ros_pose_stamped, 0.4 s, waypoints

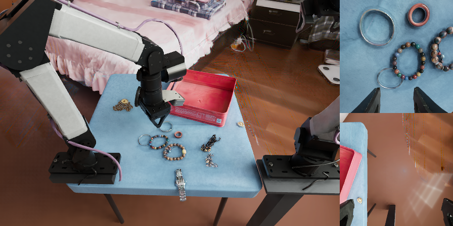R 280 -357 323, 47 0 -88, 0 -100 0, 90. L 136 111 88, 1 0 -100, -84 -55 -1, 32. Camera -322 33 562, 72 5 -69, 4 -100 -3
right_pose: {position: {x: 0.2804, y: -0.3568, z: 0.3228}, orientation: {x: -0.970, y: -0.001, z: -0.245, w: 0.002}}
right_gripper: {position: 0.0896}
left_pose: {position: {x: 0.1356, y: 0.1114, z: 0.0880}, orientation: {x: -0.879, y: 0.476, z: -0.005, w: 0.002}}
left_gripper: {position: 0.0324}

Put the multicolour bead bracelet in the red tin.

left_pose: {position: {x: 0.1415, y: 0.1112, z: 0.0376}, orientation: {x: -0.880, y: 0.475, z: -0.008, w: -0.004}}
left_gripper: {position: 0.0316}
